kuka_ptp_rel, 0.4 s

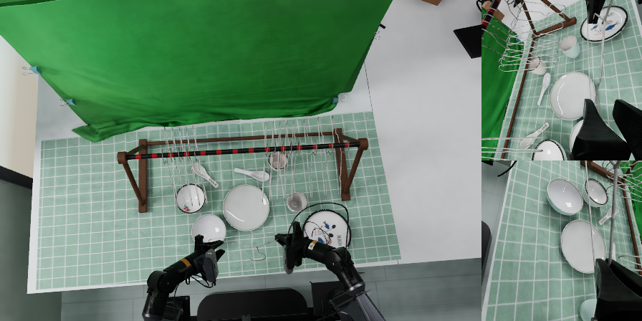R joints 22 64 -45 42 44 -103, 224 -90 213, 35 65 -68, 88 2 47, 2. L joints -17 54 -46 -48 52 100, 204 105 249, 39 -70 -59, -87 -8 -48, 25. Camera 165 41 1524, 24 -2 -97, -7 -100 0

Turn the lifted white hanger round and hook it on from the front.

R: PTP_REL {A1 2.28, A2 2.10, A3 -3.51, A4 -8.46, A5 -0.31, A6 19.42}
R: GRIP(0.0)
L: PTP_REL {A1 1.13, A2 5.52, A3 -4.49, A4 21.18, A5 -7.72, A6 -39.26}
L: GRIP(14.6)
